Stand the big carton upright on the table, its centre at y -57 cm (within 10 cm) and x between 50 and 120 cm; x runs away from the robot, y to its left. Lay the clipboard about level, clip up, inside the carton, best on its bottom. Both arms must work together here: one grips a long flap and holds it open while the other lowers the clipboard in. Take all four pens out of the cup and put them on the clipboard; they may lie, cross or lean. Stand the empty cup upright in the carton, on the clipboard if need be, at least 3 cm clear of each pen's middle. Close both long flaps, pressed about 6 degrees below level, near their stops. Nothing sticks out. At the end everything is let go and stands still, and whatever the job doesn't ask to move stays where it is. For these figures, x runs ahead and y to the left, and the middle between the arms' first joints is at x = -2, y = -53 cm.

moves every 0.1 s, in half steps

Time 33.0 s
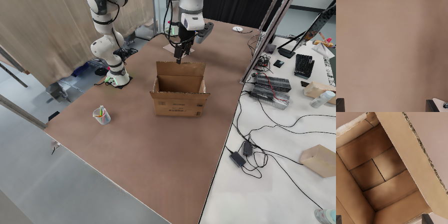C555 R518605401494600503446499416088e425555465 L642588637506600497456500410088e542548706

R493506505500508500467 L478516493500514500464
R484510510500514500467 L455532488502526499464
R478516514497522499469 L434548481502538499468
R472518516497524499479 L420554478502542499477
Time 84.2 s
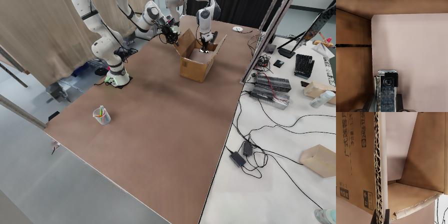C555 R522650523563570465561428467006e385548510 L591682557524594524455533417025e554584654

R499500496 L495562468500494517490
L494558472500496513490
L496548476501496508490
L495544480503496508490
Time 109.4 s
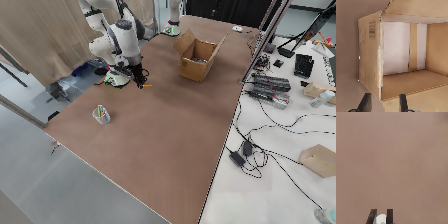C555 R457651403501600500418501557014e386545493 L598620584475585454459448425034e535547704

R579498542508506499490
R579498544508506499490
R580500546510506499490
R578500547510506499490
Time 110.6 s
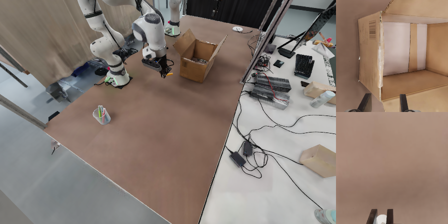C555 R493650427509599513417501556014e395545487 L598620584475585454459448425034e535547704

R574502552508506497490
R574504554508506497490
R575504556508506497490
R576504554508508497490
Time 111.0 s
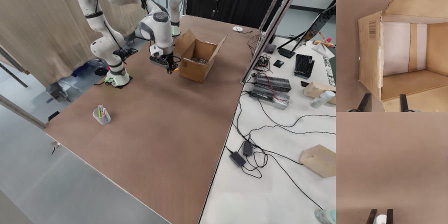C555 R504649436512598518417500556014e399545485 L598620584475585454459448425034e535547704

R578506553508508497490
R581506554507508495490
R578506553507508495490
R579508555507508495490
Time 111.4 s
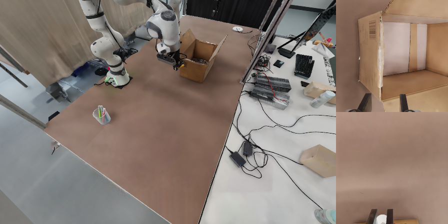C555 R515649445514597522417500556014e404545483 L598620584475585454459448425034e535547704

R579506555507508495490
R579506555507506495490
R579506555507506495490
R581506556507508495490
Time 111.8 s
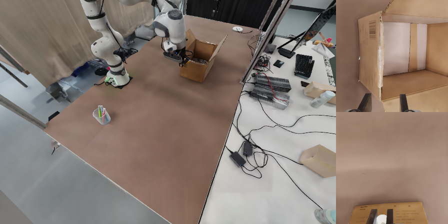C555 R525649455517595526417500555014e409546482 L598620584475585454459448425034e535547704

R579508555507508495490
R580508557507508495490
R580508559506508498490
R578506559506508498490
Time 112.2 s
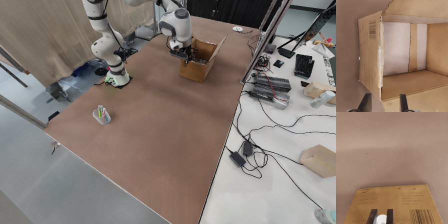C555 R535649465519594529417500555014e414548480 L598620584475585454459448425034e535547704

R579506561506508498490
R578506564507508495490
R575506562507508495490
R574506565506508498490
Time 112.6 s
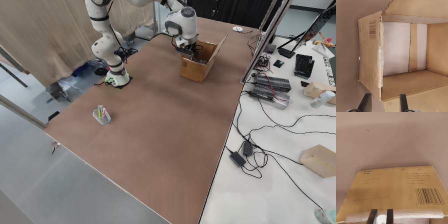C555 R545649475521593531417500555014e420550479 L598620584475585454459448425034e535547704

R573506568506508498490
R573504568504508499490
R572506570504508499490
R570506571502506499490
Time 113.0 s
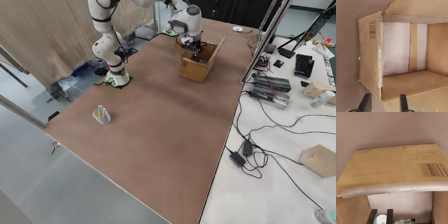C555 R554649487522591534417499555014e426552479 L598620584475585454459448425034e535547704

R565508568500506500490
R563510569498506501490
R561512570498508501490
R560512568498508501490
